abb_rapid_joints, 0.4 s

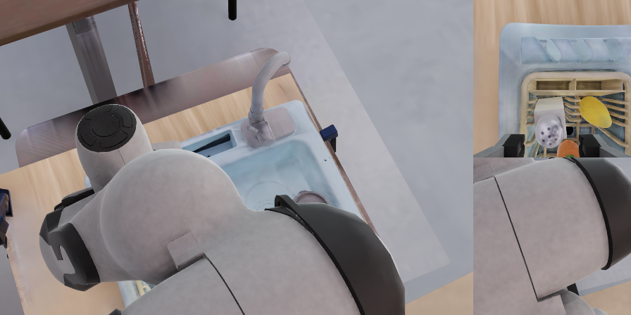R joints 8 3 -1 -153 0 156 52, 420 50 136, 1 0 -100, -1 -100 0, 42. Camera 18 50 1107, 40 -16 -90, -38 -93 0
MoveAbsJ [8.1,3.2,-1.2,-152.6,0.4,156.3,52.4], vmax, fine, tool0;
g_MoveTo 41.9;

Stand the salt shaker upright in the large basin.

MoveAbsJ [8.0,6.5,-1.1,-150.9,0.9,157.7,50.9], vmax, fine, tool0;
g_MoveTo 42.4;
